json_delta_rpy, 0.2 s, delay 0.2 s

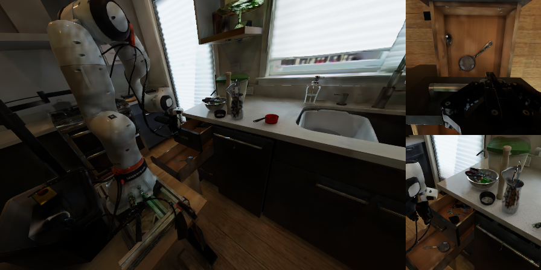R 366 167 -77, -4 0 -100, 0 100 0, 0. Camera -85 -565 384, 61 61 -50, 64 -75 -13

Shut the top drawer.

{"arm": {"position": {"x": 29.0, "y": -0.2, "z": 0.0}, "rotation": {"roll": -0.1, "pitch": -3.1, "yaw": -0.1}}}
